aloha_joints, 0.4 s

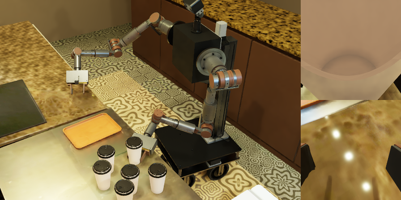R joints -42 68 88 -52 60 85 -69, 807 -233 94, 23 66 -71, 95 -32 1, 72. L joints -87 -101 113 -104 -94 -80 108, 646 426 24, 71 68 -19, 69 -72 0, 68. Torso joints 465. Base. Camera 1088 1718 1338, -31 -76 -56, -92 38 0
[-1.527, -1.766, 1.974, -1.824, -1.646, -1.390, 1.888, 0.95, -0.731, 1.184, 1.536, -0.908, 1.047, 1.484, -1.199, 1.00, 0.465, 0.000, 0.000, 0.000]

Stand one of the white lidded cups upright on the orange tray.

[-1.533, -1.744, 1.996, -1.849, -1.662, -1.418, 1.914, 0.92, -0.731, 1.184, 1.536, -0.908, 1.047, 1.484, -1.199, 1.00, 0.465, 0.000, 0.000, 0.000]
